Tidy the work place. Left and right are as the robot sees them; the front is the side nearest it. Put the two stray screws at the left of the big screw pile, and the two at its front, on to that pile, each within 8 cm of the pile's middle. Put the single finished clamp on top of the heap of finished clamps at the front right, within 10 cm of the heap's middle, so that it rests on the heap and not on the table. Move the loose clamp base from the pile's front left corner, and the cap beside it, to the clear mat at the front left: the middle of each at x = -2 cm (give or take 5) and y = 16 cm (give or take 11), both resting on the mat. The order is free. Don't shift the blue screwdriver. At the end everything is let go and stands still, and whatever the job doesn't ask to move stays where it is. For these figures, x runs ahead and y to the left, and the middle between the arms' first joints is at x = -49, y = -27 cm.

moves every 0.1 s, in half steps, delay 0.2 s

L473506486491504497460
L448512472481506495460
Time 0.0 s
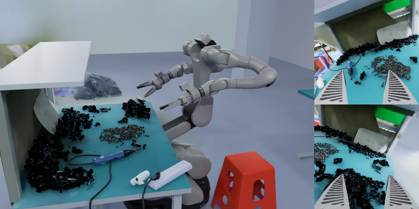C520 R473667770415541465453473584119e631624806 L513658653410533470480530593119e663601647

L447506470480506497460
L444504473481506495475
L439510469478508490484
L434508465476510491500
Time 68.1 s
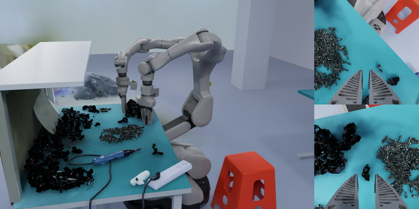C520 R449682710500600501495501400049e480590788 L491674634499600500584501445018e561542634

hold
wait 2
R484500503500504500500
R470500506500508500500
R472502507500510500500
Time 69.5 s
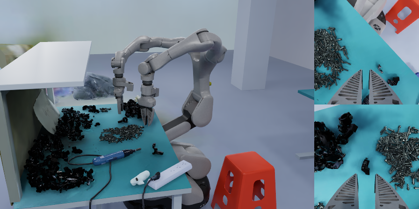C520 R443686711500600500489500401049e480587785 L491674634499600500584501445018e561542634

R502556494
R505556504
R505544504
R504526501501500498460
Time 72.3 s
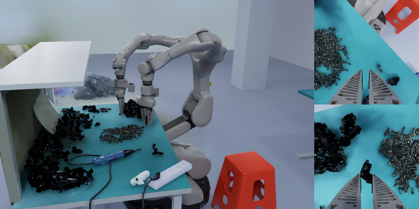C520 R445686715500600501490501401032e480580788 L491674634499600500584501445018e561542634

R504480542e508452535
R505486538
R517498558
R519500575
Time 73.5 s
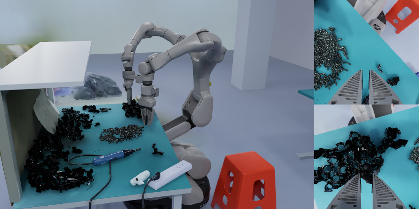C520 R456681748499600501489501401032e488564820 L491674634499600500584501445019e561542634

R516500544
R513510535
R512520536
R513524533
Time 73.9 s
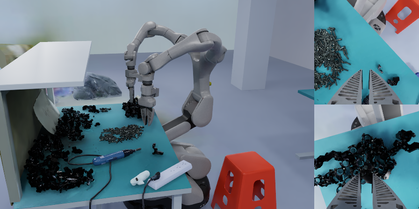C520 R459682759499600501489501401032e493564829 L491674634499600500584501445019e561542634

R510518525
R509516521
R508516514
R504518506
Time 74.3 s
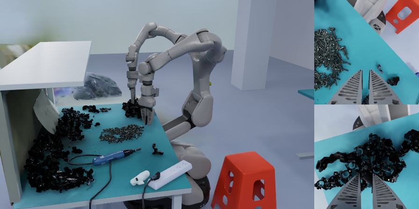C520 R461685765499600501489501401032e495566834 L491674634499600500584501445019e561542634

R503518503
R504518506
R502518505
R502518505
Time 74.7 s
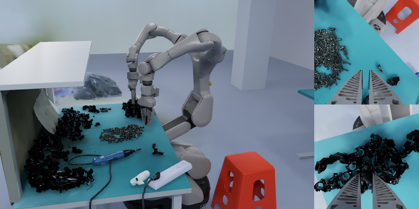C520 R461687766499600500490500401032e496567835 L491674634499600500584501445019e561542634

R502518505
R500514506
R500510506501500498515
R500508506501500498515
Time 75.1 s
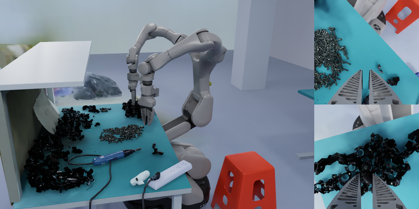C520 R461689766499600500490500401032e495567834 L491674634499600500584501445019e561542634

R505508504501500498514
R506506502501500498505
R504506501
R503504503
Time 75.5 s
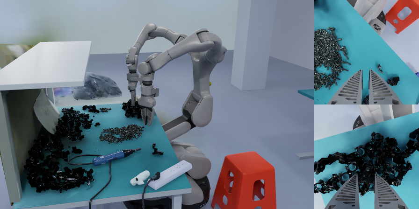C520 R461690766499600501489501401045e495568834 L491674634499600500584501445019e561542634

hold
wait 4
R500474500
R500448500
R495418502
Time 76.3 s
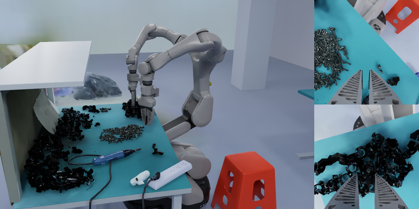C520 R462690767500600501489501401045e495567834 L491674634499600500584501445019e561542634

R492402504
R486410516
R480424527
R484456520
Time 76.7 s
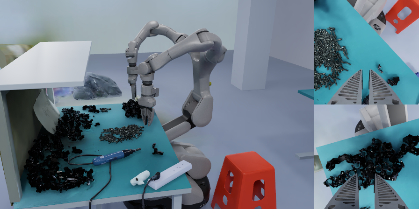C520 R462676768501600502489502401045e498563837 L491674634499600500584501445019e561542634

R492482505e509484503
R497496501e504486500
R494494498
R496496499
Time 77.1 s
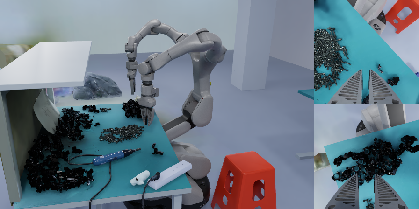C520 R460669771501600501489501401045e501561840 L491674634499600500584501445019e561542634

R496496499
R498496499
hold
hold
hold
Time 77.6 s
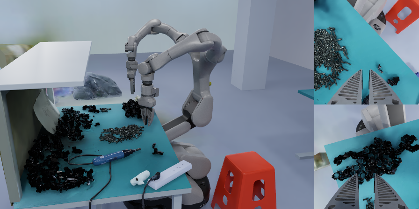C520 R460668771500600501489501401045e501560839 L491674634499600500584501445019e561542634

hold
hold
hold
hold
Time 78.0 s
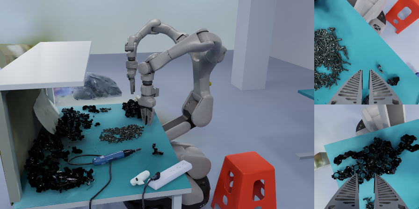C520 R460668771500600501489501401045e501560839 L491674634499600500584501445019e561542634

hold
hold
hold
hold
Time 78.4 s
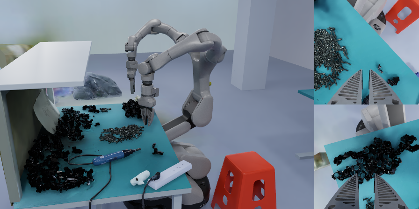C520 R460668771500600501489501401045e501560839 L491674634499600500584501445019e561542634

hold
hold
hold
hold
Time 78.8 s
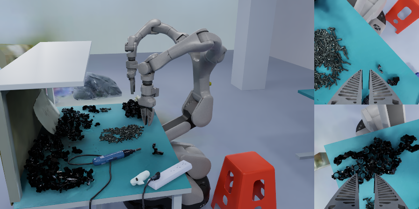C520 R460668771500600501489501401045e501560839 L491674634499600500584501445019e561542634

done
